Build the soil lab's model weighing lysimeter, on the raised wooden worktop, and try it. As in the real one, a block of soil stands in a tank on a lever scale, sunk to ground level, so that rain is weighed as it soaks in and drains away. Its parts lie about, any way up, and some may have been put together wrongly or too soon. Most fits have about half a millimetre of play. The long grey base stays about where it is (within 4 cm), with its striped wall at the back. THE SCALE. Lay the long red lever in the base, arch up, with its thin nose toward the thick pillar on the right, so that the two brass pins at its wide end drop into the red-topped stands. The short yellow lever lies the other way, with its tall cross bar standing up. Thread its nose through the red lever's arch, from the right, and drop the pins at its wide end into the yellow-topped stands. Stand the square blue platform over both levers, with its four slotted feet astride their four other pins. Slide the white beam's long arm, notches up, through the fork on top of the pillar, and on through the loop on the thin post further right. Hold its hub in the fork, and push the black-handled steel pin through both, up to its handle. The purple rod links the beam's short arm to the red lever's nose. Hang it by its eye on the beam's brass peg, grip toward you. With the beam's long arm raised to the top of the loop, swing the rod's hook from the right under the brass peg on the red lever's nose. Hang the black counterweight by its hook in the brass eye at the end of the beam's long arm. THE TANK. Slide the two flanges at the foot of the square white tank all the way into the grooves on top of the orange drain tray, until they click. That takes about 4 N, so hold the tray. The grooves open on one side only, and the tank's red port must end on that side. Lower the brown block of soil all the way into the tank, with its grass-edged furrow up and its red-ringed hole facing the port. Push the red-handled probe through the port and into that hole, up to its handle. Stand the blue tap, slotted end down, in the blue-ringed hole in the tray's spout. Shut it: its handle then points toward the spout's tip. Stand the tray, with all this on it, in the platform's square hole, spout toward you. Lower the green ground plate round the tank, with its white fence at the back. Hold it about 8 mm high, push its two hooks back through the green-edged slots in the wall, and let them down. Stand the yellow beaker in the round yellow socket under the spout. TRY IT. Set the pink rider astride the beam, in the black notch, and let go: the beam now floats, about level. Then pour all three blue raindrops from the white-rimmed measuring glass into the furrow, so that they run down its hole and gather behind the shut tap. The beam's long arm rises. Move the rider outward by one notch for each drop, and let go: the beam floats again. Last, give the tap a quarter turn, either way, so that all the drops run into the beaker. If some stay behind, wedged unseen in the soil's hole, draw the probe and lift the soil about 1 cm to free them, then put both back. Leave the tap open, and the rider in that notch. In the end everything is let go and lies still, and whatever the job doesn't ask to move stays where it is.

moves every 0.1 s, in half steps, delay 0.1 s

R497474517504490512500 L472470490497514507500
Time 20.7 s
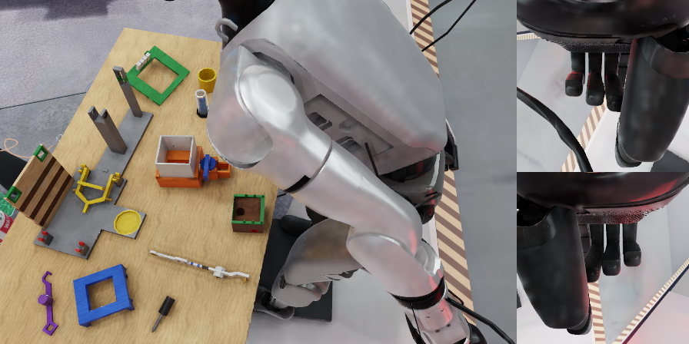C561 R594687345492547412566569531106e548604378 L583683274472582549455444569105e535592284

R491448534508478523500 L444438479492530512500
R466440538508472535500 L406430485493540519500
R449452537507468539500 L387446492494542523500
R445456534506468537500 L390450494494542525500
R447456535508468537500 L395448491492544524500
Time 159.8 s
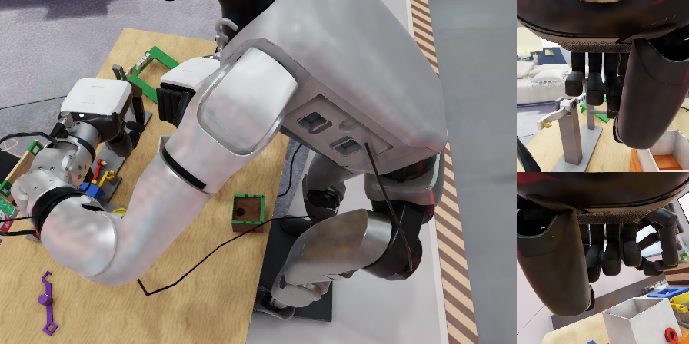C561 R471643344499561421447433448024e504597417 L439642358540590518482527405015e463595281

L488476514506498501492
L488476514509498503492
L490474514508500501492
L490478514508498501492
L491484510506498501492
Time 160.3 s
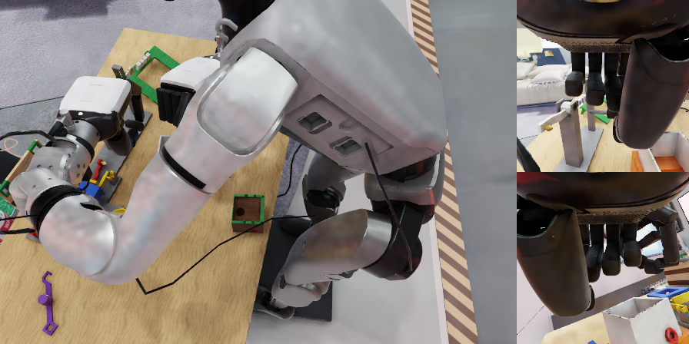C561 R471643344499561421447433448024e504597417 L438640359539590519482528406015e463594281

L495490507
L499494504
hold
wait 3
L494500503
L490502504498498498492
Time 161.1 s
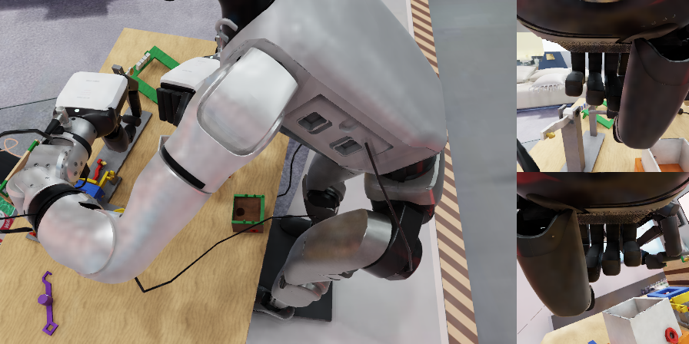C561 R471643344499561421447433448024e504597417 L438638360539590521482530406015e463594282

L487504504498496498492
L486510500495494497492
L486510500495494497492
L484508501496494499492
L488508500
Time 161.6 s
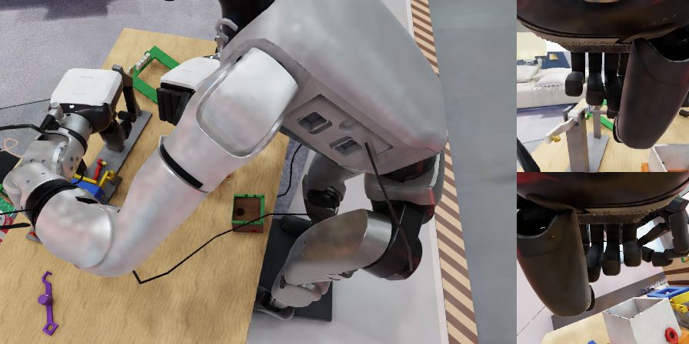C561 R471643344499561421447433448024e504597417 L435638361539589522486530406015e462595284

L493508497
L497506496
L497506494
L499506494
L499506496
L499504496
L499504496
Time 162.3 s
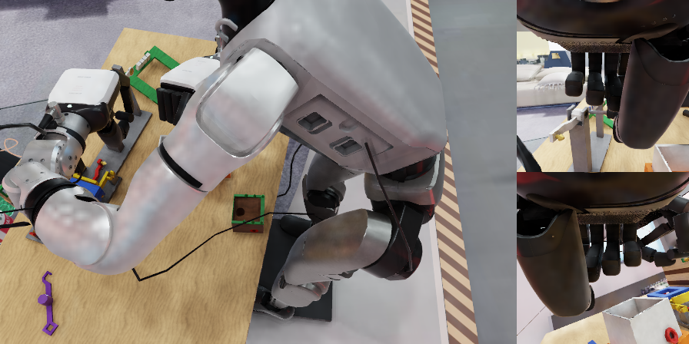C561 R471643344499561421447433448024e504597417 L434639361539589522486529405015e461595284

hold
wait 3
L496502499
L496502499
L492504499
L494504503
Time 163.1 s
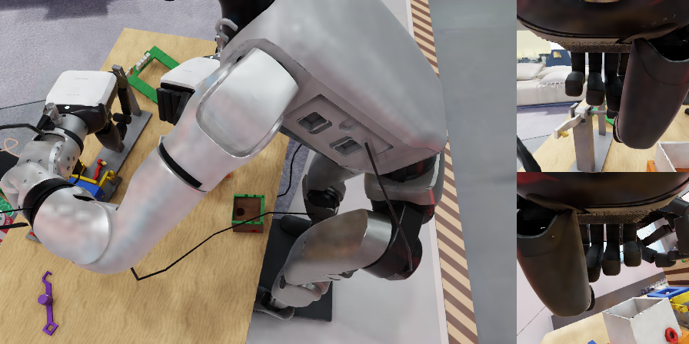C561 R471643344499561421447433448024e504597417 L432639361539590522487528405015e461595285

L494504503
L492504503
L492504503
L490504504
L490504502
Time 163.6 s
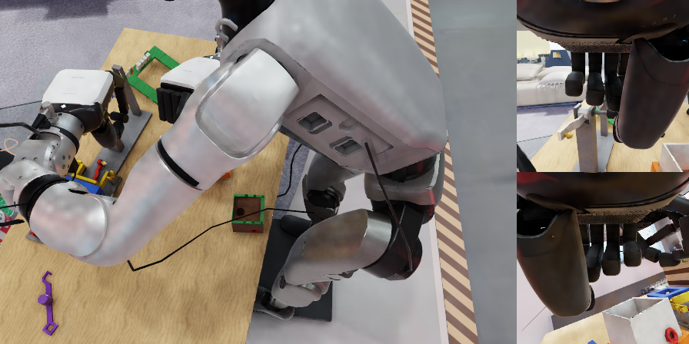C561 R471643344499562421447433448024e504597417 L431640362539590522487529405015e460595286

L492504501500498502492
L492504503
L488504504501498504492
L500500500500500500492
L500500500
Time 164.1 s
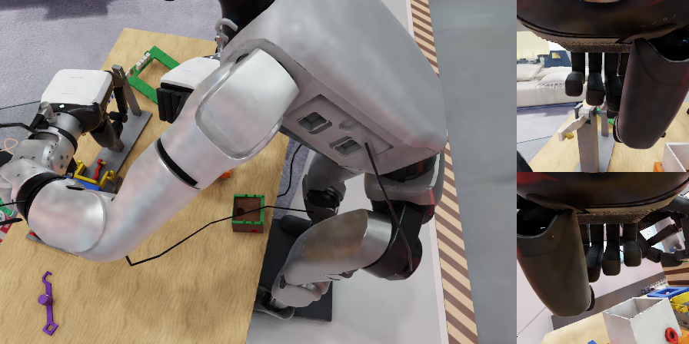C561 R471643344499562421447433448024e504597417 L431640362539590522486529405015e459595287

hold
hold
hold
L498498500499502494492
L496496499496506488492
L498500500497496492492
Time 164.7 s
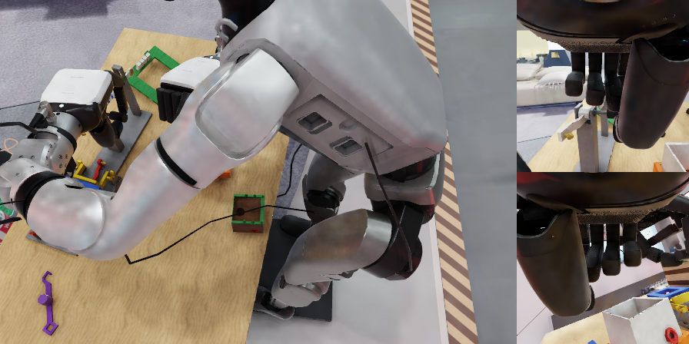C561 R471643344499562421447433448024e504597417 L430640362542589520485528405015e459595287

L501502504500484498492
L501502504504486512492
L498506500503494520492
L495506497503510516492
L495504493502520510492
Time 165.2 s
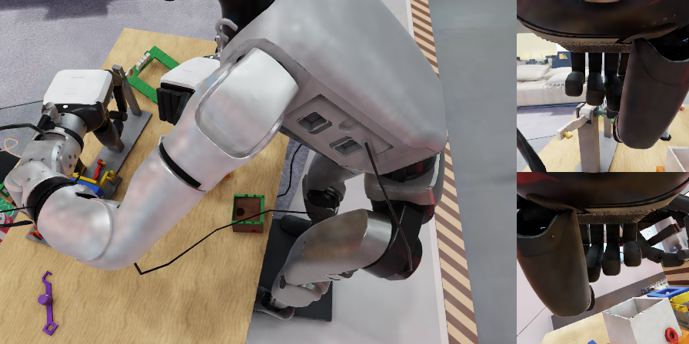C561 R471643344499562421447433448024e504597417 L430640362535590524489530405015e461596286

L497504494497512496492
L502500498496498488492
L502498500496494490492
L502500500497496494492
hold
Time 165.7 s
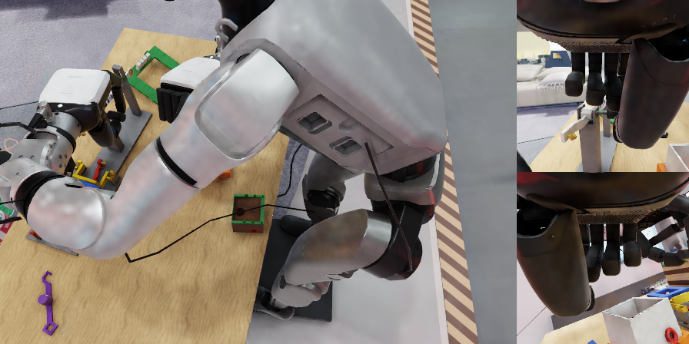C561 R471643344499562421447433448024e504597417 L430640362539589522487529405015e459595288

hold
hold
L498504498503500506492
L494506501504500513492
L490508502505502519492
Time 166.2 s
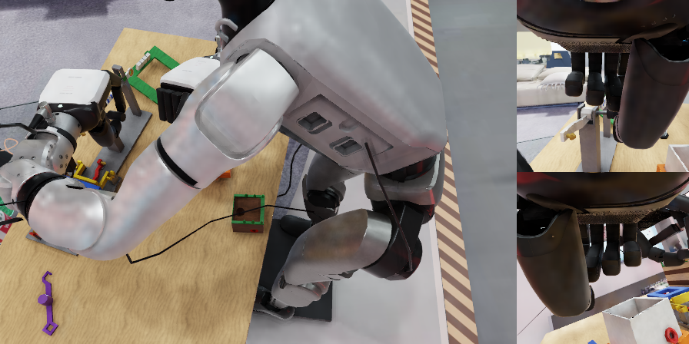C561 R471643344499562421447433448024e504597417 L430640362537590524487531406015e459595288

L486508502503502520492
L486504502502502514492
L486504502502500510492
L486504502501500506492
L485502505501500506492
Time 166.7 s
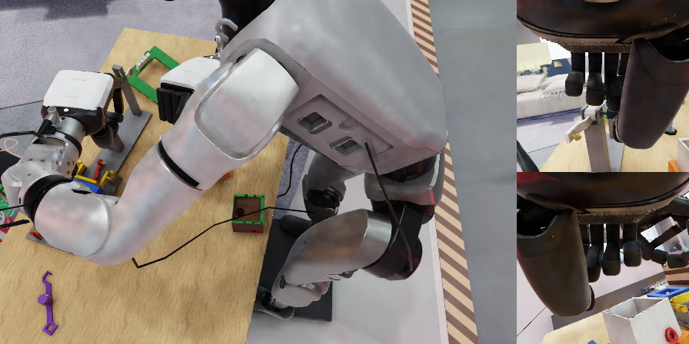C561 R471643344499562421447433448024e504597417 L428640363529592526483532407015e460596287

L484502503
L486502502501500506492
L490502502
L492502501
L494502501
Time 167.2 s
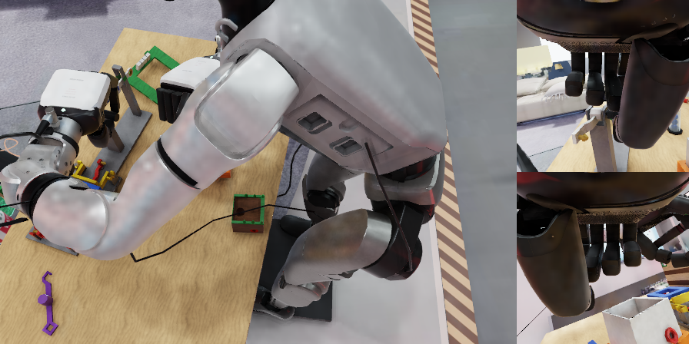C561 R471643344499562421447433448024e504597417 L426640364528592527483532407015e459596288

L494502501
L494500501
L494502499
L496502501
L496502501
L500500500
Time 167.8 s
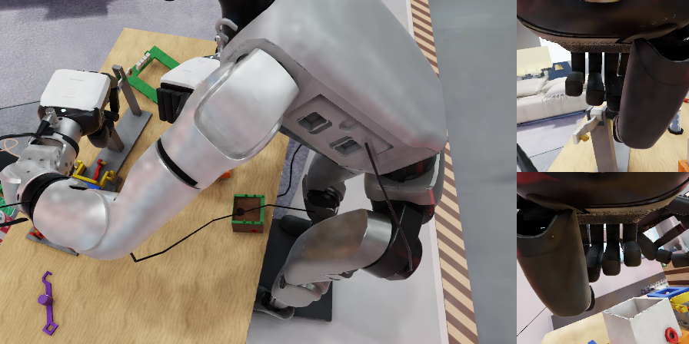C561 R471643344499562421447433448024e504597417 L426640364527592527482532407015e459596288

hold
hold
hold
hold
L500500500
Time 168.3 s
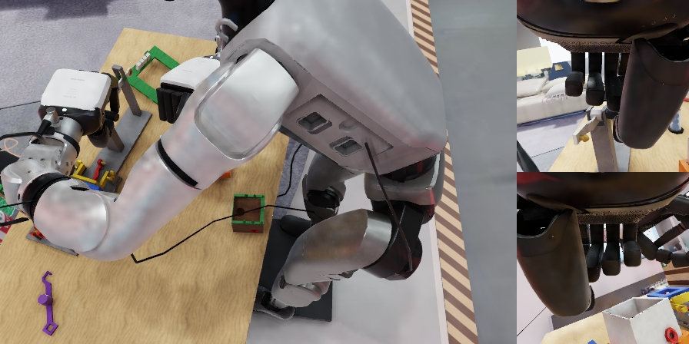C561 R471643344499562421447433448024e504597417 L426640364527593526482532407015e460596288

L498498500
hold
hold
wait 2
L498498498502500498526
L498498498502500498526
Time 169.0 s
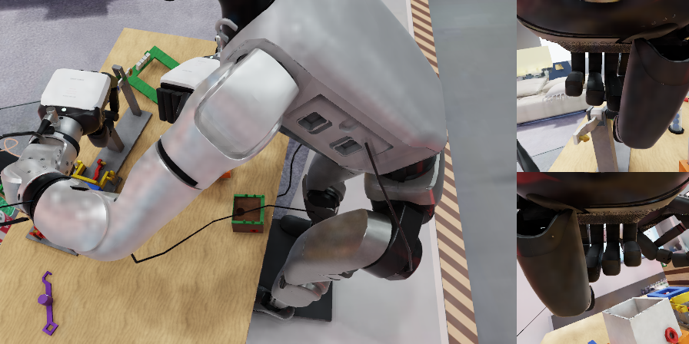C561 R471643344499562421447433448024e504597417 L425640363527593527483532407020e460595287

L501490496500500500516
L514480500502504500505
L519460495
L522446488504500497505
L513458469507486493505
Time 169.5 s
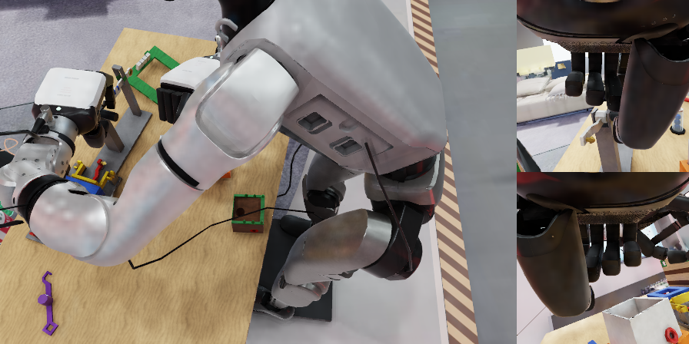C561 R471643344499562421447433448024e504597417 L425636360526593526485530406026e462594284

L504474461512474488500
L490486453516464485500
L484486452516460487500
L482488452516460487500
L480488455516460489500
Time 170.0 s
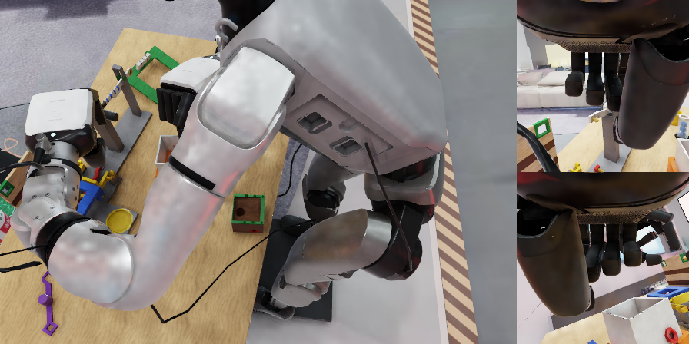C561 R471643344499562421447433448024e504597417 L424636346527588538514536408027e470593273

L480494455516460489500
L480498453516458489500
L480500451514458489506
L479502449514458488506
L480504451512460488507
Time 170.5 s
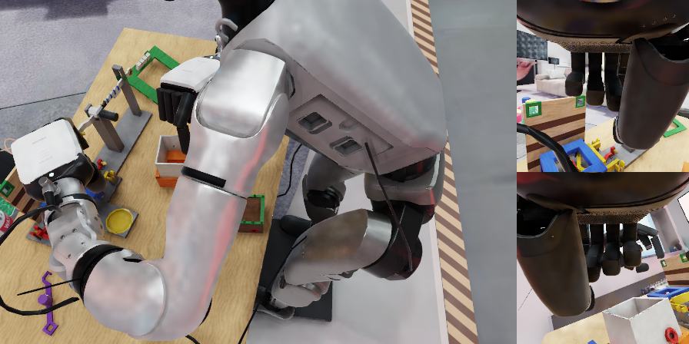C561 R471643344499562421447433448024e504597417 L419639332520582554547540421028e480591267

L480506451512460488506
L482510450511460490507
L483512448511458490506
L483514448512458488507
L486514450512460488506
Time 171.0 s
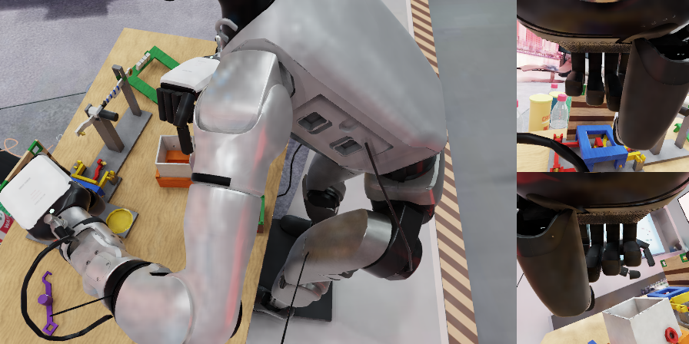C561 R471643344499562421447433448024e504597417 L416644318509576565574538445033e486591265

L486516450510460488506
L488518449510460488506
L485520448508458487507
L487522447508460487506
L489524445508460487507
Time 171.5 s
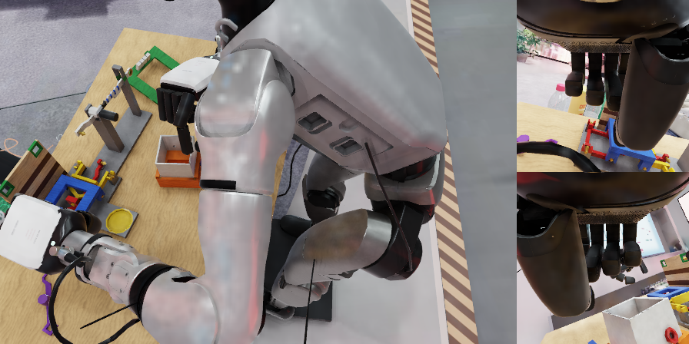C561 R471643344499562421447433448024e504597417 L413649305494570571591533476036e491594265

L491526445508460487506
L489526445508460487507
L491528445506460485506
L491528445506460485506
L489528445506460487505
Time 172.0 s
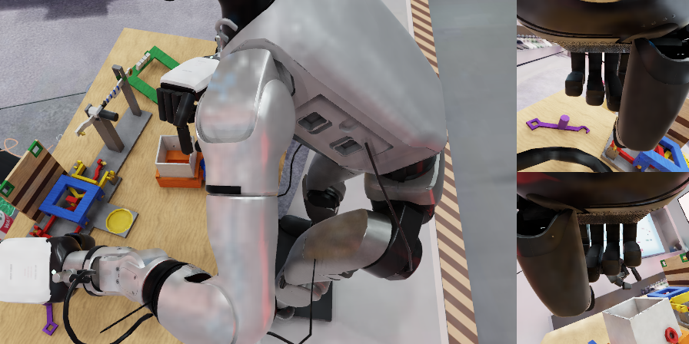C561 R471643344499562421447433448024e504597417 L412655292478566572597522509040e493598267

L487528445506460487505
L487530443506460487505
L488530439504462485505
L493528446502468488500
L494524452500474490500e497518517
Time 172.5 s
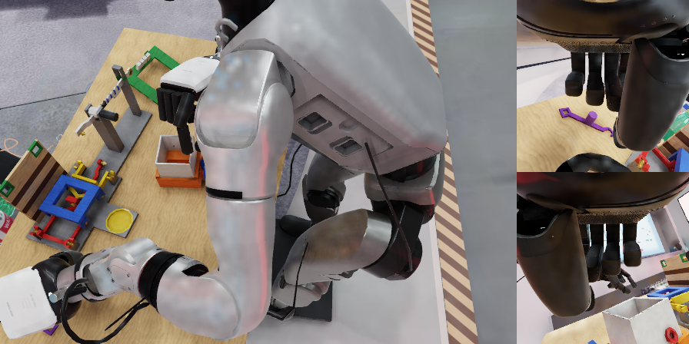C561 R471643344499562421447433448024e504597417 L411661282464563569591509540041e492602270

L499516468497486494500
L497510470495488497500
L495506470492492499500
L494508475494490499500
L496508476494492499500
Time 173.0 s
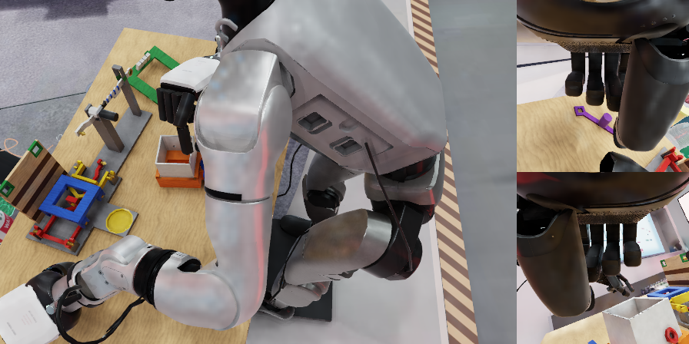C561 R471643344499562421447433448024e504597417 L411665278459563566586503551041e491605272

L496510476496490499500
L496508476496490499500
L496508476496492499500
L499504480494496499500
L500502486492500499500
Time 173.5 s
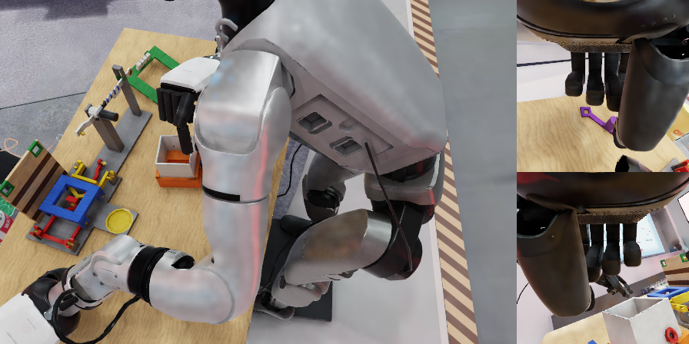C561 R471643344499562421447433448024e504597417 L411667275455563564582500557041e490606274

L501500492492502501500
L501500494492504501500
L501498496492504503500
L501498494492504503500
L499498494492504503500
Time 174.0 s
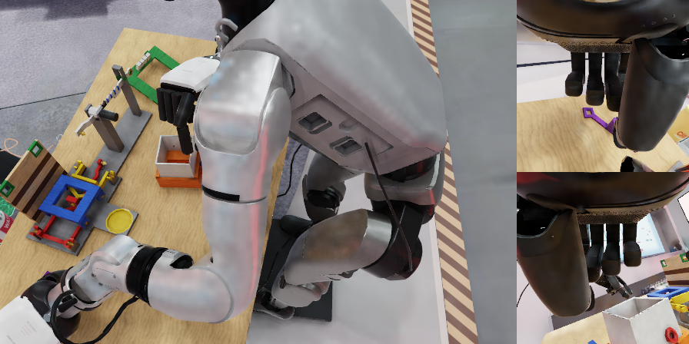C561 R471643344499562421447433448024e504597417 L411667274455564563581500558041e489606274

L498498498494504503500
hold
hold
hold
hold
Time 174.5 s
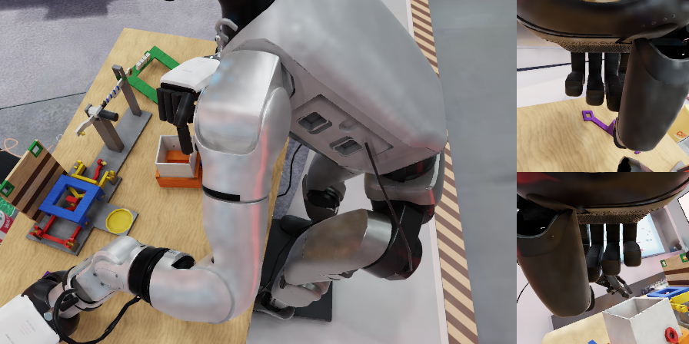C561 R471643344499562421447433448024e504597417 L410667274455564562583503556041e489607274

L498512502
L497522505
L495526507
L495522509
L495520509
L495518509
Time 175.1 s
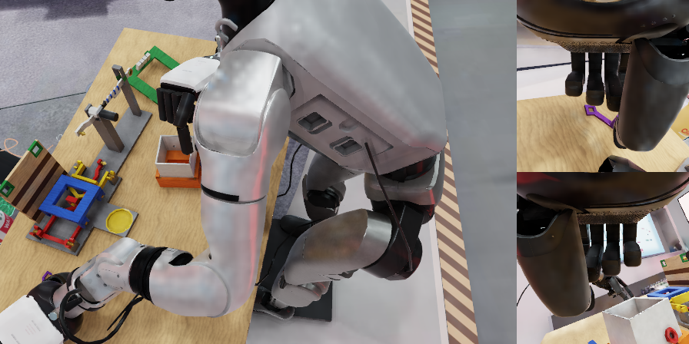C561 R471643344499562421447433448025e504597417 L410671274455565562582503557041e488608276

L495516509
L495514509
L496514511
L495510509
L497506509
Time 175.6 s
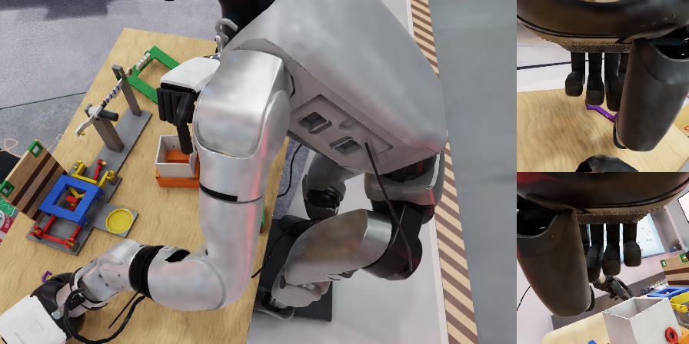C561 R471643344499562421447433448025e504597417 L409674275455565561582503557041e487609278

L499502506502500500460
L497500509502500500460
L497500509502500500480
L497500509502500500492
L499500506502502500492
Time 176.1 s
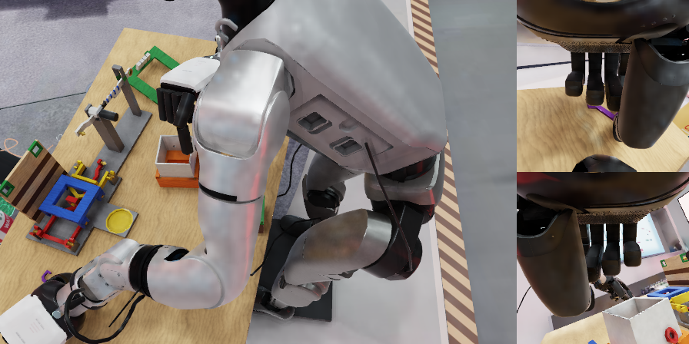C561 R471643344499562421447433448025e503597417 L409674275455565562582503557014e487609278

L501500504502500500492
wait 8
R471482499498506486500 L504474501498502502492
R442466495497512472500 L508446501497502505492
R426456492494516464500 L524428510492508513492
R429456489492514467500 L534424519487510522492
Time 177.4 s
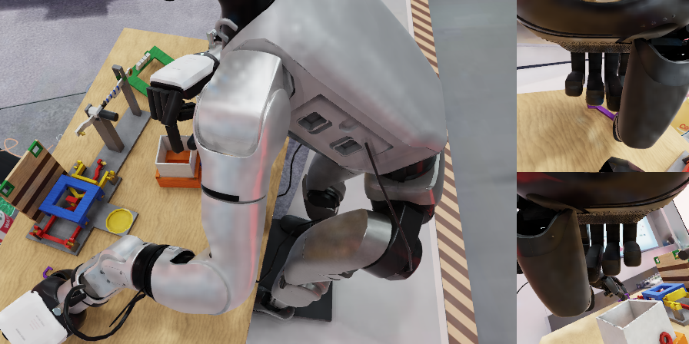C561 R465640343502562422437440451025e502595418 L412669276456565562583504555014e491608275

R440464492491512471500 L536428522486514525492
R434464493493514469500 L529426530481518532492
R424464492492516465500 L528426536477522534492
R440470496494512475500 L517446530482518527492
R435472497494514475500 L514452538482520525492
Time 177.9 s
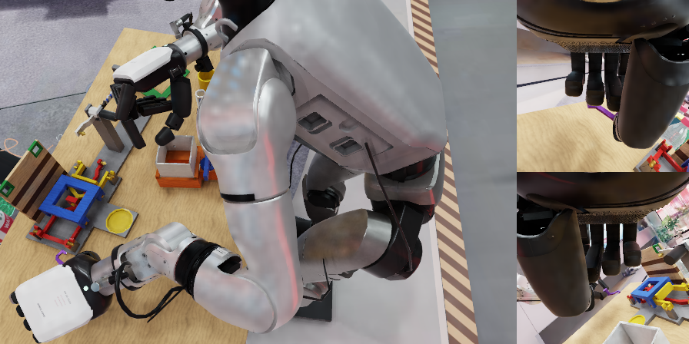C561 R453635342510558419420456459025e498593418 L420656282452564560587524543014e502604271

R426470494495514472500 L519454539478522526492
R436470494494512479500 L517466532483518521492
R433472497494514477500 L516468538483522521492
R424472496493514473500 L517468542480526524492
R433472497495512481500 L516476534483520519492
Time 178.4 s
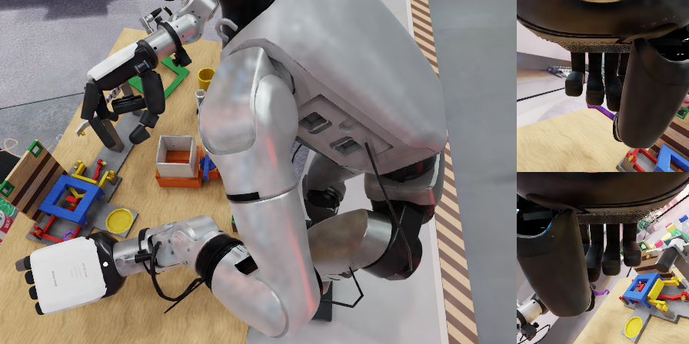C561 R442632340516553417410474466025e494594416 L423649289451565559587541526014e506602270

R427478502496516476500 L515476540481522519492
R419478501495518472500 L517476544479526522492
R400474498494520466500 L523476553474532525492
R397478503494520463500 L523478555472532527492
R397482503494522463500 L525486555472532525492
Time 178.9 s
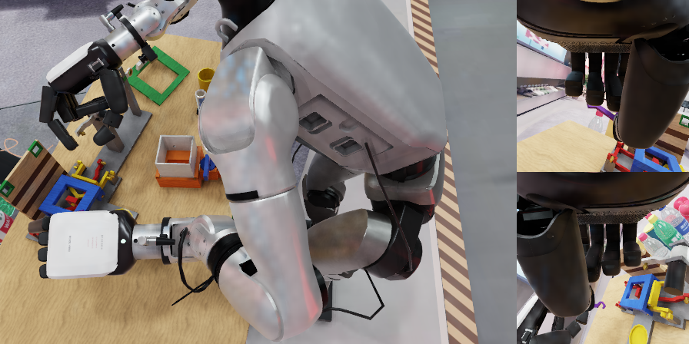C561 R426632338521546414403500477025e483596410 L425642300452566558581558500014e506601269

R395484505494522463500 L525488555471534523492
R397488505494522463500 L525490553471534523492
R393490506494522463500 L525492553471534523492
R425486510494518477500 L525496553471534523492
R454482514496512490500 L527498552471534523492
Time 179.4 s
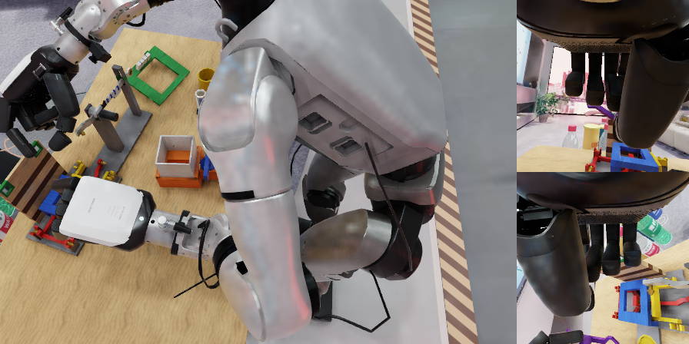C561 R411634336522539411404526487025e473596401 L427639310455569556569567473014e503601269

R478474512496506501500 L529502552471534523492
R480468501495504505500 L529502552471534523492
R480464499495504507500e497502496 L527504550471534523492
R480462499493502507500 L527506550471534523492
R484470499497502507500 L528510548471534523492
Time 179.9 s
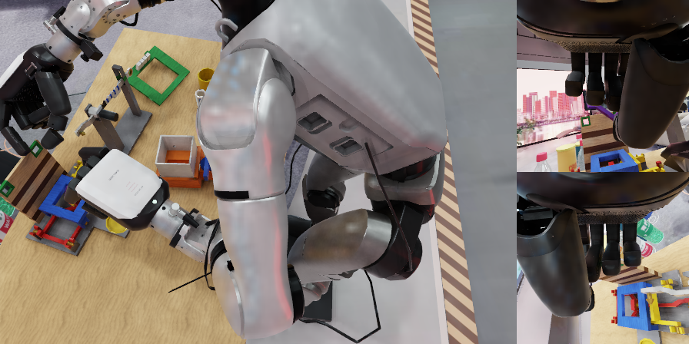C561 R409632337520537410404527490025e471596399 L430637322455572553547569445014e499602270

R492486501 L528514548471534521492
R496494501 L526518546471534521492
R496494499 L524518547471536521492
R498496498 L519522543473536521492
L517526544473536521492
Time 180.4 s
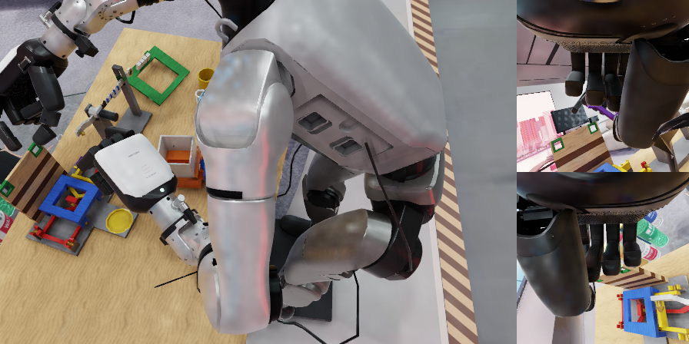C561 R408631337519537409404525490025e471596399 L433637333455574550519562424014e493604271

L513532542473534521492
L509536541473534521492
L500542538475534520492
L494546536477534520492
L498538523484524513492
